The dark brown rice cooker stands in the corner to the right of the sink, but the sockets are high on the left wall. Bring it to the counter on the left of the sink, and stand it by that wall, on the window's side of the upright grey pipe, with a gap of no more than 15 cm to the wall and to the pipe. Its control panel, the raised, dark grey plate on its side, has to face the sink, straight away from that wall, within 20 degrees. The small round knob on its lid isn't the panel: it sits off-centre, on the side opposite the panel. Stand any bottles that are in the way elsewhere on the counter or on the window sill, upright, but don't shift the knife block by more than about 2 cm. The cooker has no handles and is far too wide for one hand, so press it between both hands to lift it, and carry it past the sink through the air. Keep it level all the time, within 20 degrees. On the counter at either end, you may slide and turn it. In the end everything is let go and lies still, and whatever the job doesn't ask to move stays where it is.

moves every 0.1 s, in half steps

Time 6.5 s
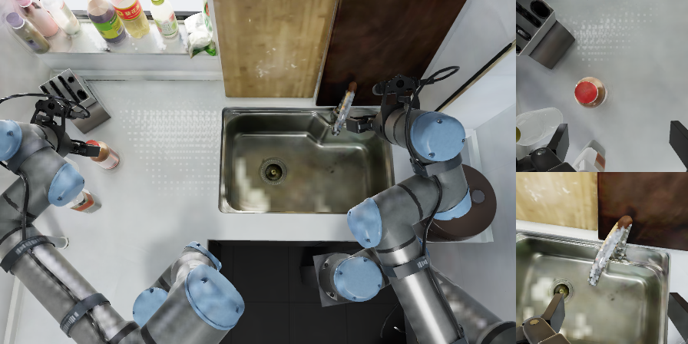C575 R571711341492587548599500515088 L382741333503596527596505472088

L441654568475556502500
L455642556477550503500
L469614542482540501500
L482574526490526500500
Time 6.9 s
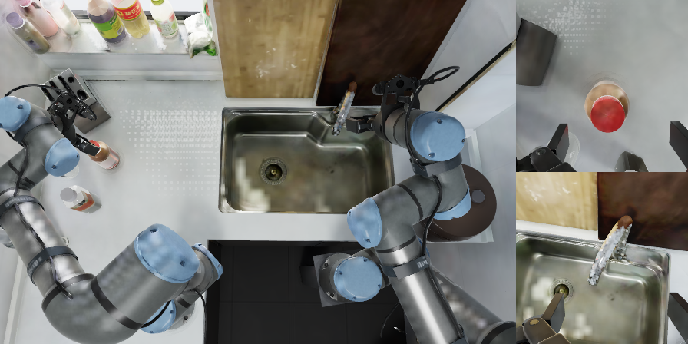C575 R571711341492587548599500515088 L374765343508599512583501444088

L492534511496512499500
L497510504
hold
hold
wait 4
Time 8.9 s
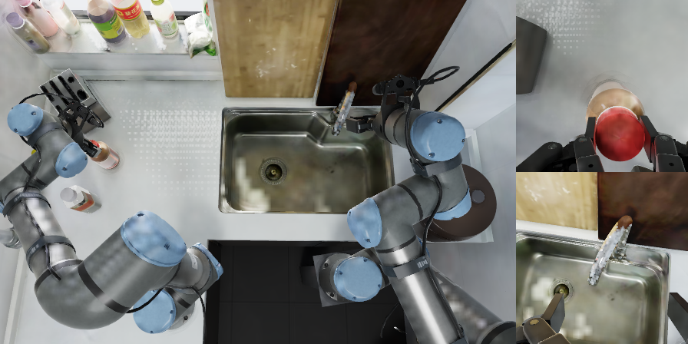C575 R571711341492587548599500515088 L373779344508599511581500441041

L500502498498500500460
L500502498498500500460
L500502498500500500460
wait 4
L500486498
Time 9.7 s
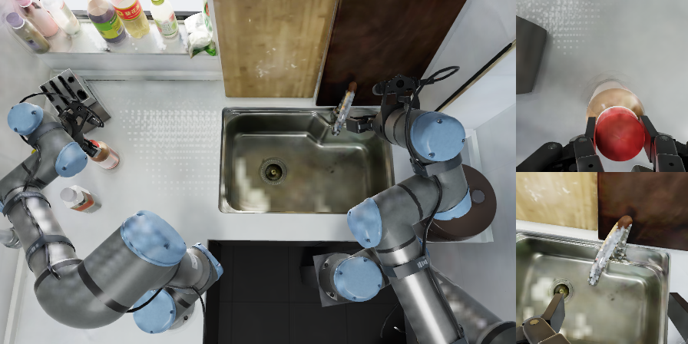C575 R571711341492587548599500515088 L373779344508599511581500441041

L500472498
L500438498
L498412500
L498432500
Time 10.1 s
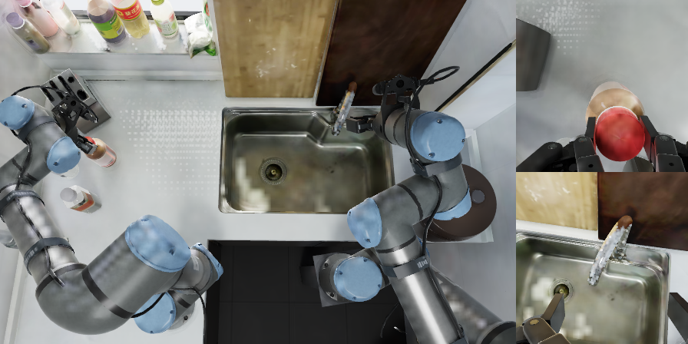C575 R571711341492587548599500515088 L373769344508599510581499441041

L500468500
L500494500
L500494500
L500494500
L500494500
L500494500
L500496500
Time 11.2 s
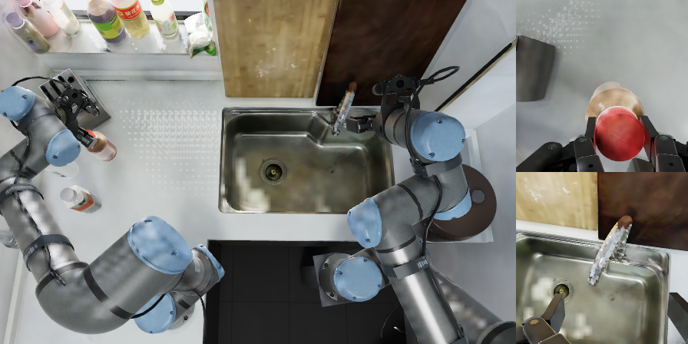C575 R571711341492587548599500515088 L377766351508599511577500436041

L645514674500556498490
L693524695498564498490
L730534689498568500490
L741540660498562500490
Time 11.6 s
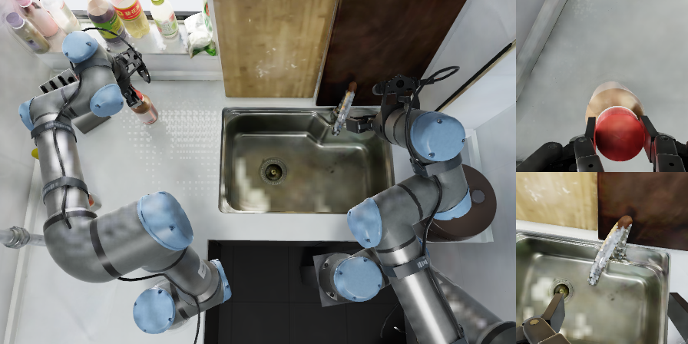C575 R571711341492587548599500515088 L413769385512599506546500411041

L713538615500552500490
L645530569498534500490
L566518528498516500490
L515510506
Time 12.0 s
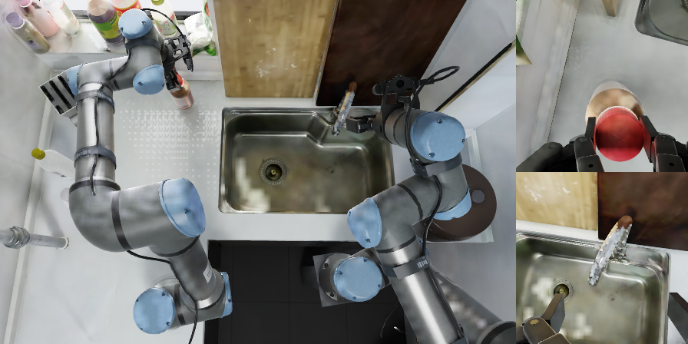C575 R571711341492587548599500515088 L437773397513599504527500404041

L500506500
L500506500
L500506500
L500506500
L500506500
L500506500
hold
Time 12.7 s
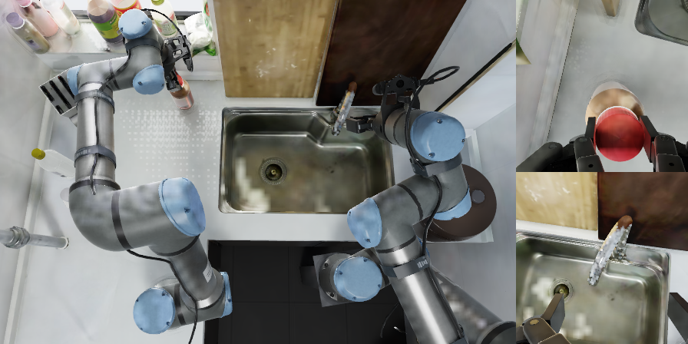C575 R571711341492587548599500515088 L437773397513599503527500404041

hold
L500512500
L500524500
L500528498
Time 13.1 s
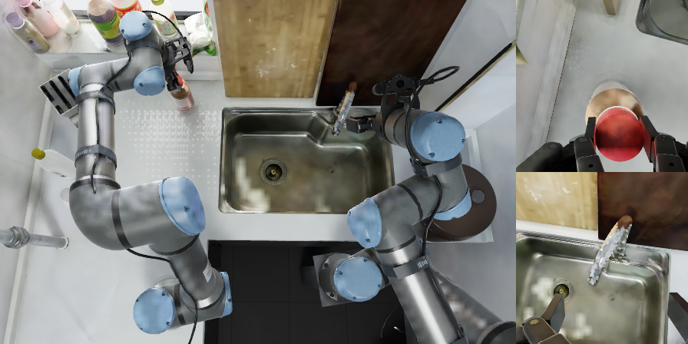C575 R571711341492587548599500515088 L437776397513599503527500404041

L500524498
L500518500
L498514500
L500508500500500500524
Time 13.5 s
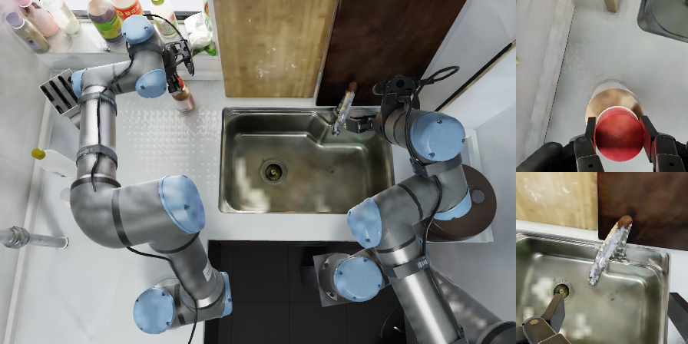C575 R571711341492587548599500515088 L437778397513599503527500404041

L500504498500500500524
L500504498500500500524
L500502498500500500519
L500502500500500500508
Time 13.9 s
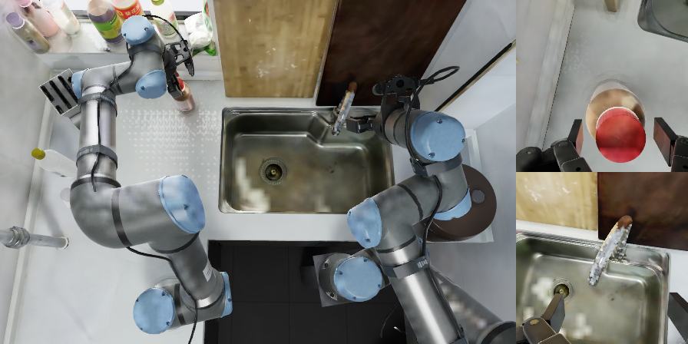C575 R571711341492587548599500515088 L437779397513599504527500404065

hold
hold
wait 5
L500470500500500500523
L500442500500500500523
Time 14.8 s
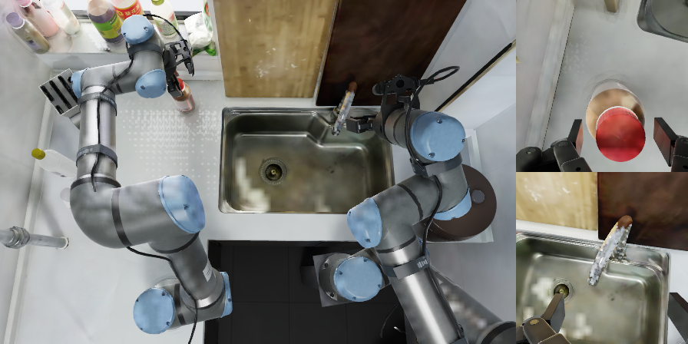C575 R571711341492587548599500515088 L437777397513599503527499404071

L493414467499498508522
L488406433498496516511
L491436440498498514500
L498470475499500506500
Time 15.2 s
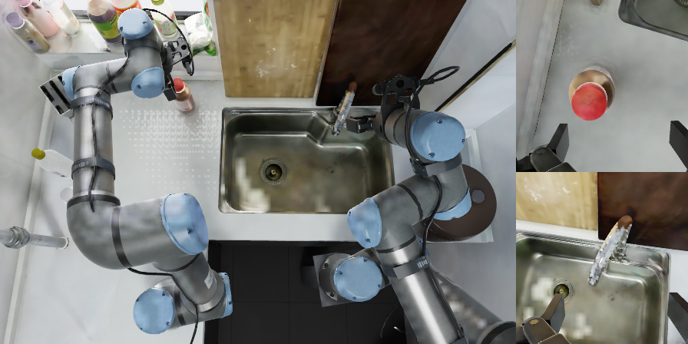C575 R571711341492587548599500515088 L435764389506600502529500404088

L500494498
L500494498
L500496498
L500496498
L500496498
L500496500
L500496500
hold
L500496500
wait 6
L481498491500500502500
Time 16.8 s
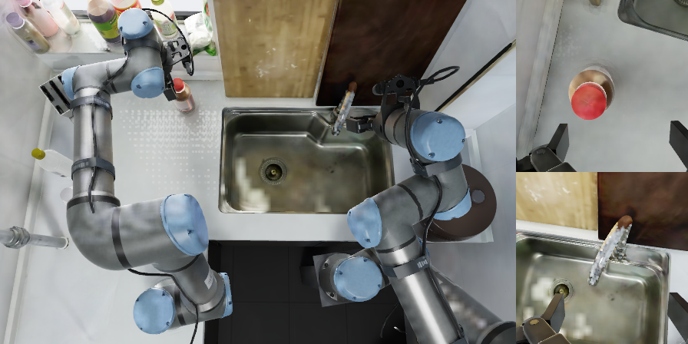C575 R571711341492587548599500515088 L435764389506600502528500404088

L432492467501498508500
L365488429502498514500
L307484384503496523500
L277484341500496526500
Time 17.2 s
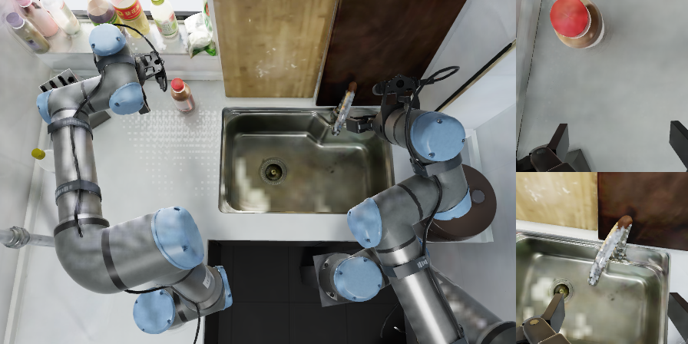C575 R571711341492587548599500515088 L410761374496600503530504405088

L273486302495494530500
L292494274491494531500
L322500260487494530500
L362508265486494528500
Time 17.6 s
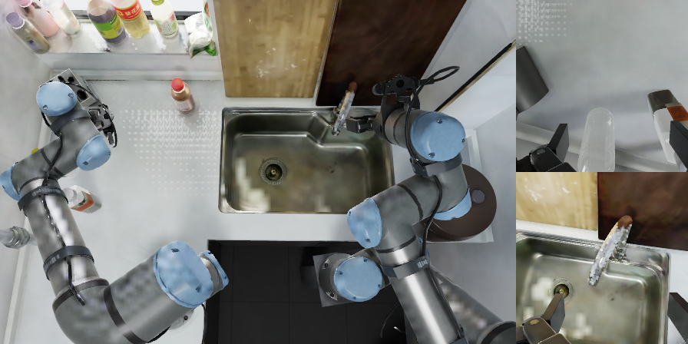C575 R571711341492587548599500515088 L373760333477597496532504405088

L402512293485492522500
L438514335485494516500
L465510396491496509500
L487506453495498503500
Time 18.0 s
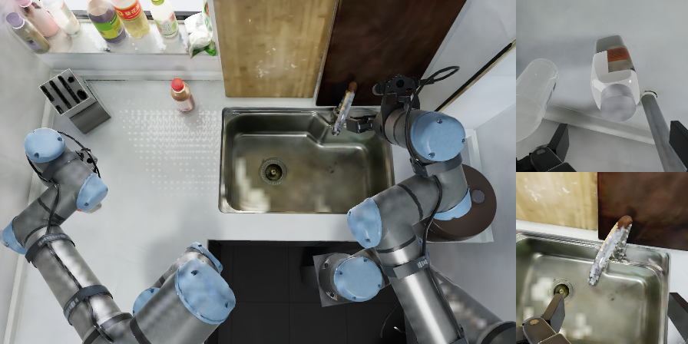C575 R571711341492587548599500515088 L362762305468594488535500406088

L496504489
hold
hold
L500504500
L500504500
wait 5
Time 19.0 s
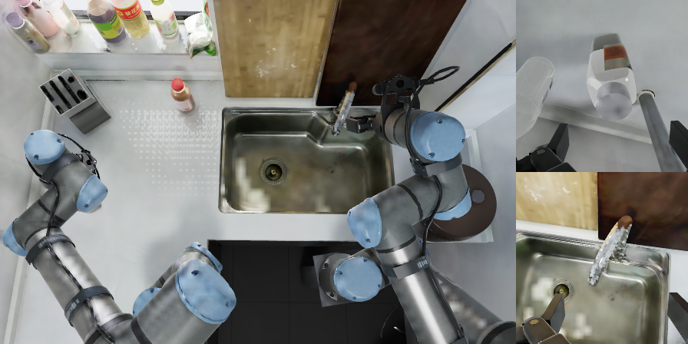C575 R571711341492587548599500515088 L362762305468594488535500406088

L498512500500500500487
L496524499500500500487
L492534499500500500488
L494532499
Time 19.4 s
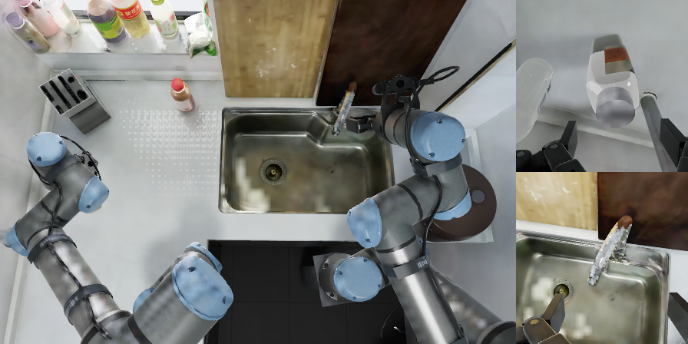C575 R571711341492587548599500515088 L361766304468594488536500407075

L496530499500500500487
L500530500500500500487
L500532500500500500487
L500530500
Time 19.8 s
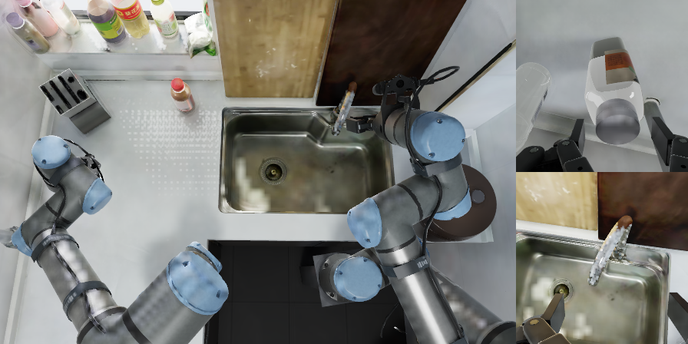C575 R571711341492587548599500515088 L361772304468594487536500407061

L500518500500500500460
L500508500500500500460
L500502500500500500460
L500502500500500500460
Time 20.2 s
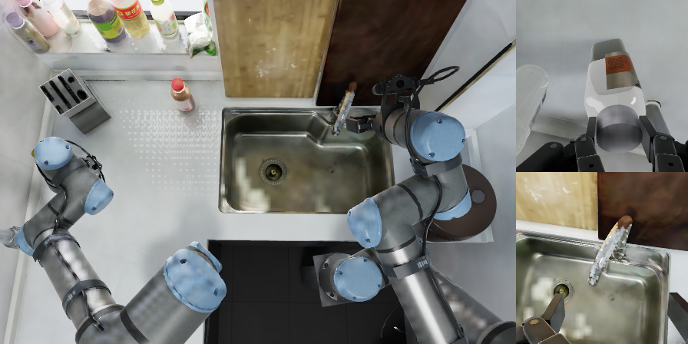C575 R571711341492587548599500515088 L361773304468594487536500407040

L500500500500500500460
L500500500500500500460
L500500500500500500460
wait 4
L500486500
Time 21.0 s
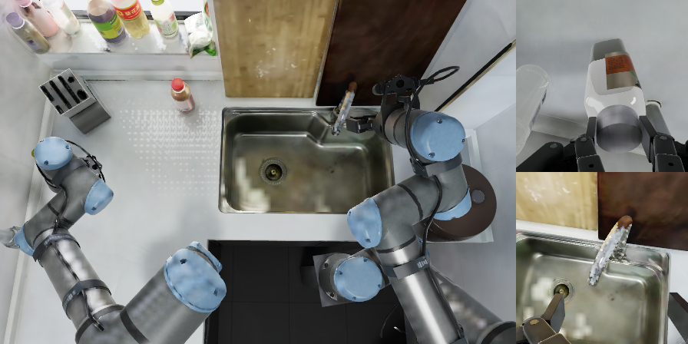C575 R571711341492587548599500515088 L361773304468594487536500407040

L500470500
L500436500
L498412502
L498432502
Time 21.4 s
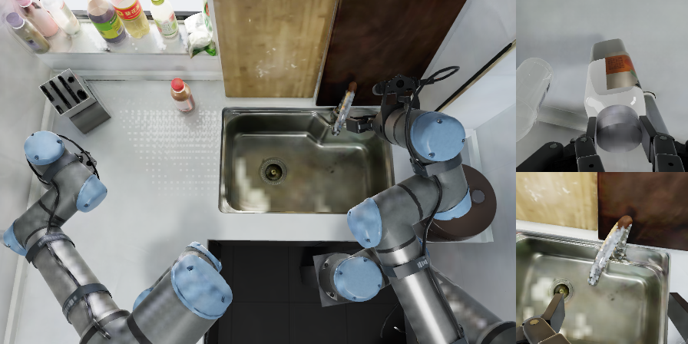C575 R571711341492587548599500515088 L361763304469594487536499407040

L498468502
L500494500
L500494500
L500494500
L500494500
L500494500
L500496500
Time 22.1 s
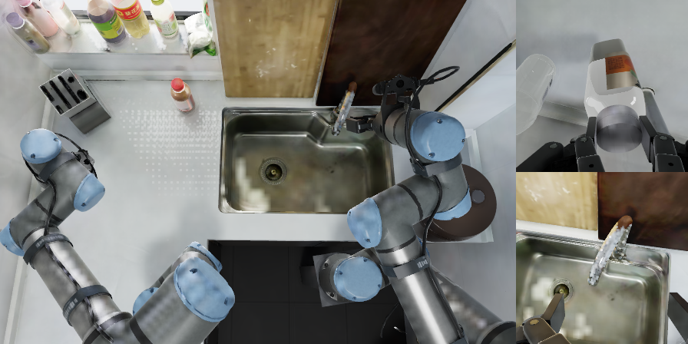C575 R571711341492587548599500515088 L361761304468594487536499407040

hold
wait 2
L500496526500510500490
L506492596500532498490
L523490692500564498490
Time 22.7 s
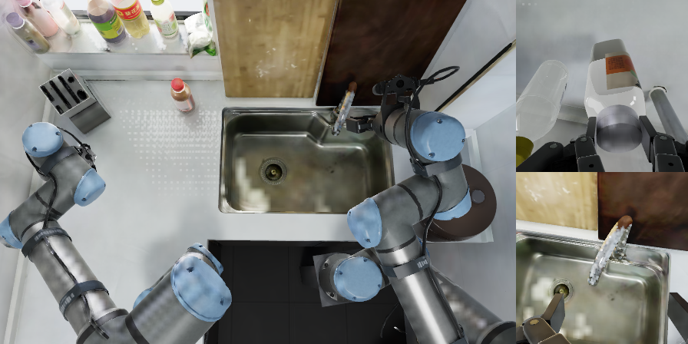C575 R571711341492587548599500515088 L361760315467594492524500403040

L561500778501592496490
L553506698500566498490
L590518718500572498490
L635530743498582500490
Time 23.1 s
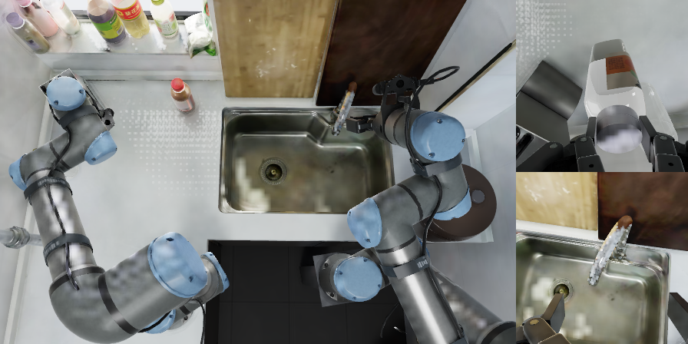C575 R571711341492587548599500515088 L375760357468594509475500403040

L623528715500572500490
L633538676500564502490
L637540652500558502490
L648538656500558502490
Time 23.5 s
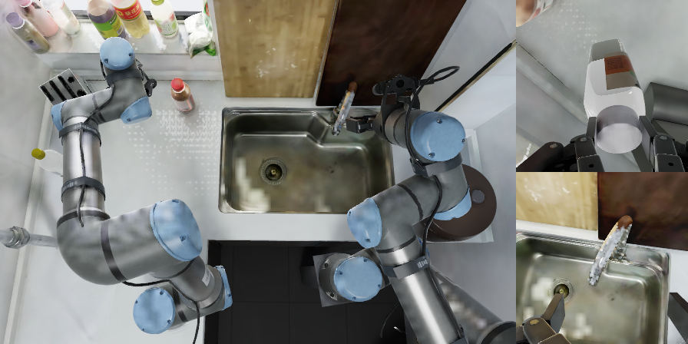C575 R571711341492587548599500515088 L401766393473594522436500423040

L567524563498524500490
L516510515500506500490
L498506502
L498506502
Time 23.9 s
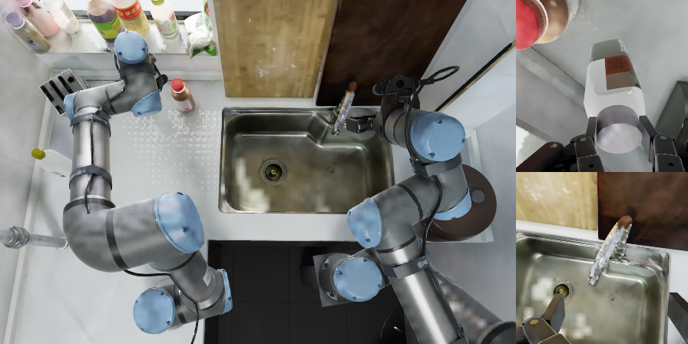C575 R571711341492587548599500515088 L406768398475594524431500428040

L498504502
L500506500
L500504500
L500506500
L500504500
L500516500
L500528500
L500532502
L500528500
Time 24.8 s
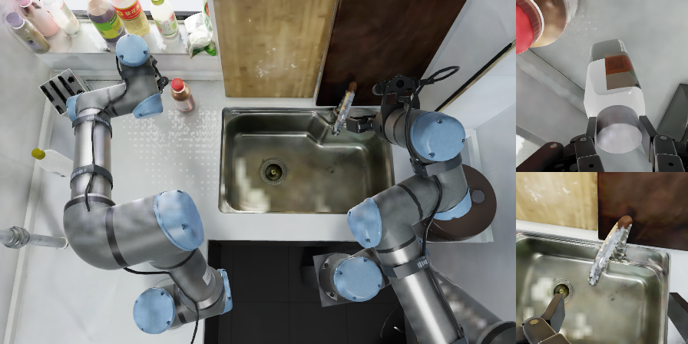C575 R571711341492587548599500515088 L406771398475594524431500428040

L500520500
L500518500
L500512500498500500524
L500510500498500500524
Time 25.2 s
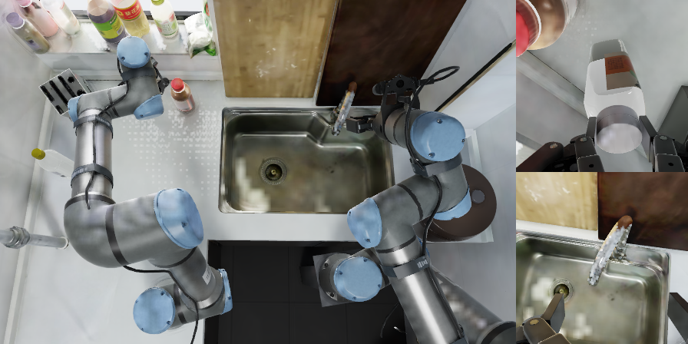C575 R571711341492587548599500515088 L406773398475594524431500428042

L500508500498500500524
L500506500498500500519
L500506500498500500508
L500506500
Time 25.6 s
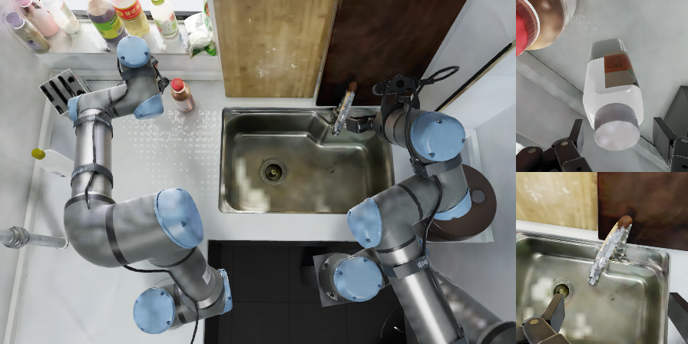C575 R571711341492587548599500515088 L406773398475594524431500428063

L502506500
L502508500
L500506498
hold
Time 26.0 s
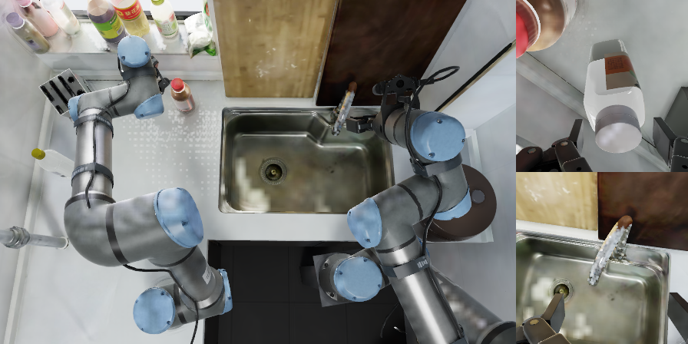C575 R571711341492587548599500515088 L406773398475594524431499428063

hold
hold
L500472500500500500524
L500442500500500500524
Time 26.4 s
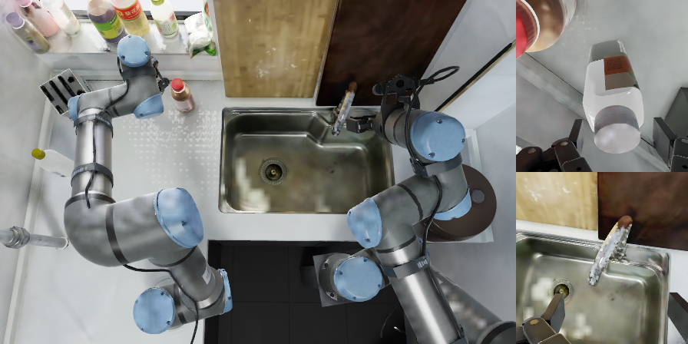C575 R571711341492587548599500515088 L406772398475594523431499428069

L481416481502490498524
L462412460502480498512
L448412445501472496500
L448412444500472498500
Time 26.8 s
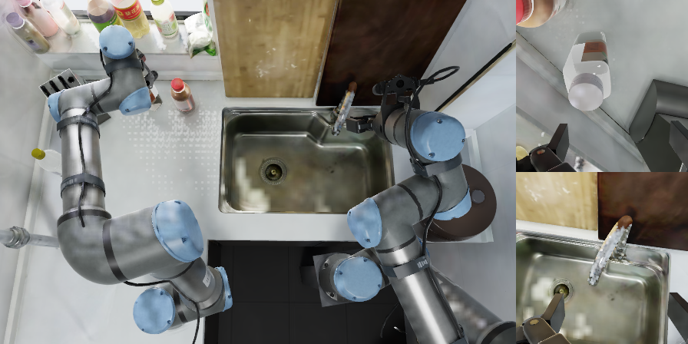C575 R571711341492587548599500515088 L400757391474595520440500420088

L448410445500472498500
L448412444502474498500
L448412445500474498500
L448412444502472498500
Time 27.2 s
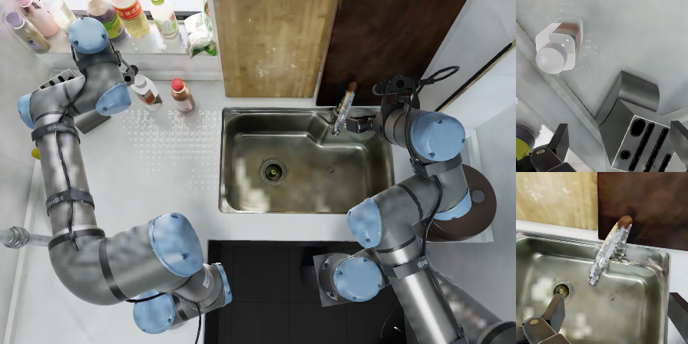C575 R571711341492587548599500515088 L390742380472595515455501411088

L469440465500482498500
L488470484502492498500
L502494500
L500496500
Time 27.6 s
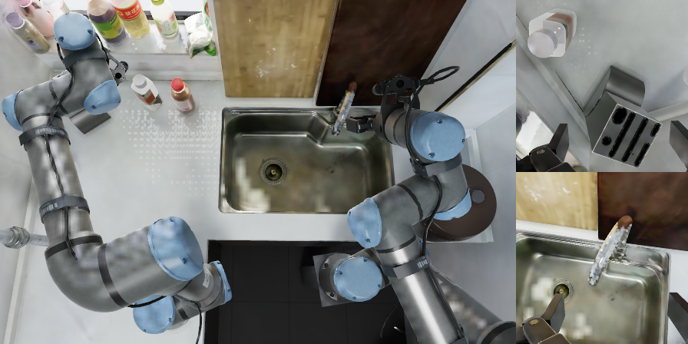C575 R571711341492587548599500515088 L387737378472595514460501408088

L500494498
L500496498
L500496498
L500494498
L500494500
L500494500
L500494500
L500494500
L500494500
L500494498
L500496498
hold
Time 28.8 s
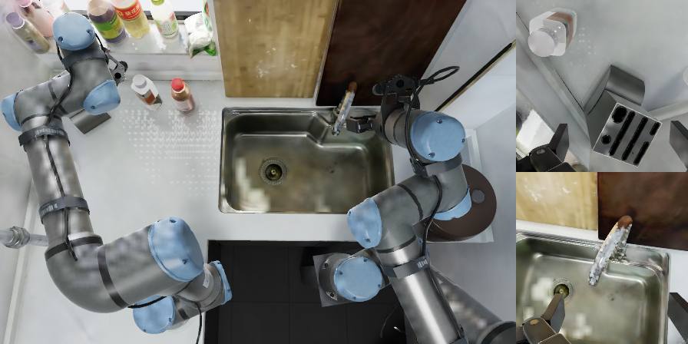C575 R571711341492587548599500515088 L387737377472595514460502408088

hold
hold
L474508484500490500500
L410528442499462496500
L334552384497428491500
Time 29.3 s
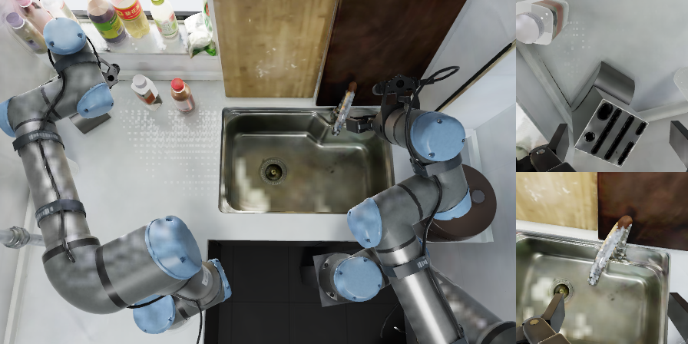C575 R571711341492587548599500515088 L377740371472596510474502404088

L291570331498402490500
L297574303498396490500
L336566313497408491500
L397544365499436494500
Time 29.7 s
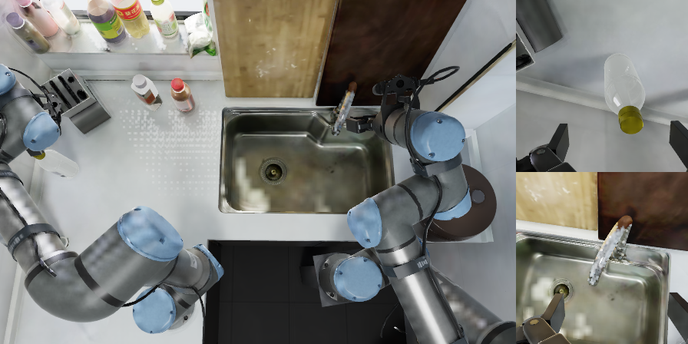C575 R571711341492587548599500515088 L343752338478597492533500406088

L457520437498470498500
L492504485500492500500
hold
hold
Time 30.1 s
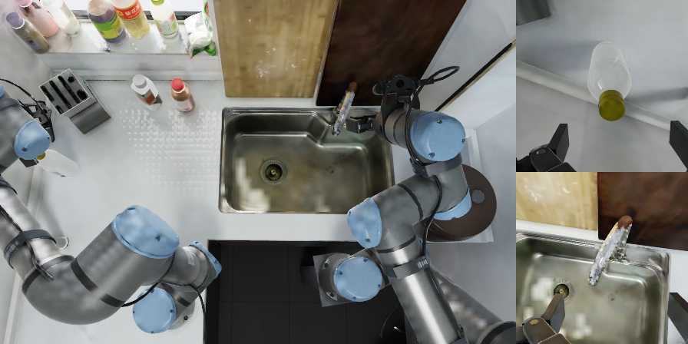C575 R571711341492587548599500515088 L340754333479597490541500409088

hold
hold
L498512502500500500482
L496524501500500500482
L493534503500500500482
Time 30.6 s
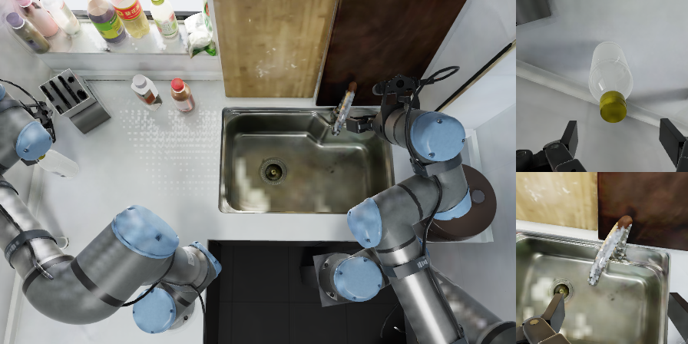C575 R571711341492587548599500515088 L340756334478597491541501409071

L493538503
L495538503498500498482
L498538502498500498482
L498538500498500500483
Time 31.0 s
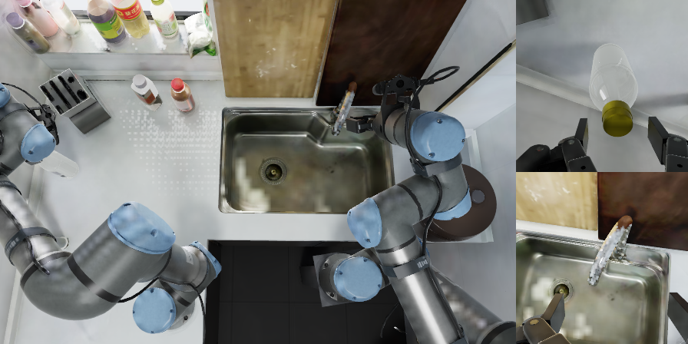C575 R571711341492587548599500515088 L339761334479597491541500409053

L498536500
L498524500500500500460
L500514500500500498460
L500508500500500498460
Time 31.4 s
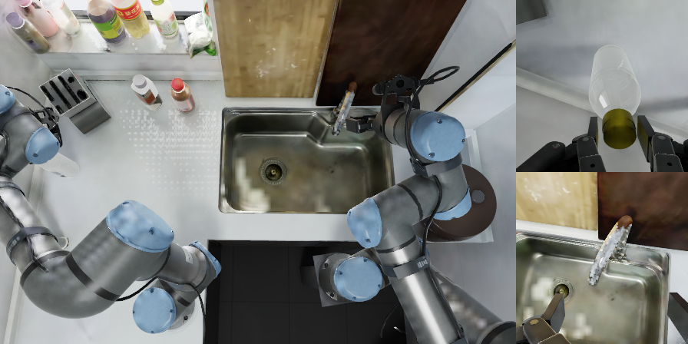C575 R571711341492587548599500515088 L339765334478597491541501409034

L500504500498500500463
L500504500498500500470
L500504500498500500470
L498506500500500498470
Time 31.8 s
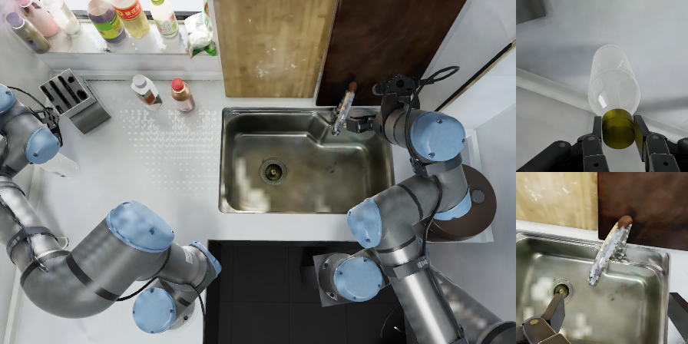C575 R571711341492587548599500515088 L339765334478597491541500409030

L498506500
L500504500
L502504500
L502504500
L500490500
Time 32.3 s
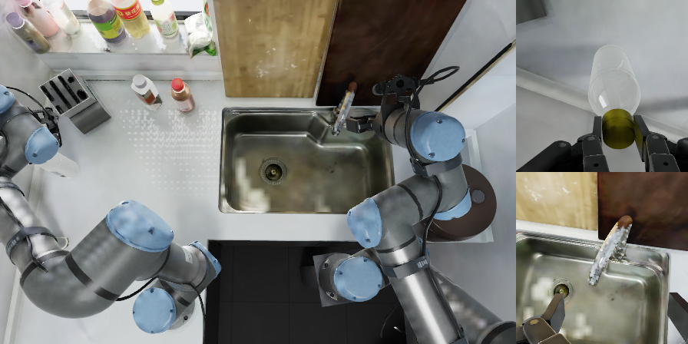C575 R571711341492587548599500515088 L339765334479597491541500409030

L500474500
L500440500
L500416500
L500434500
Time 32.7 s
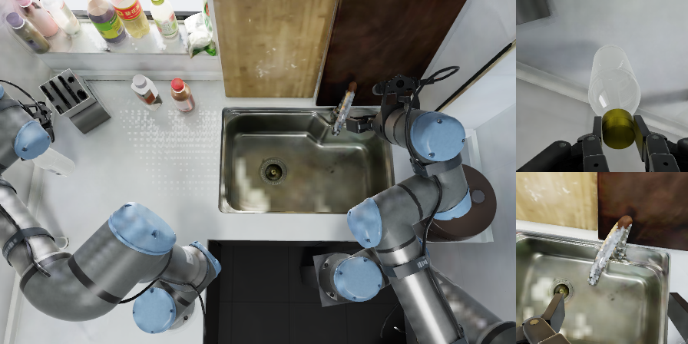C575 R571711341492587548599500515088 L339755334479597490541500409030

L500470500
L500496500
L500496500
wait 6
L521496505500504500490
L579492514500512500490
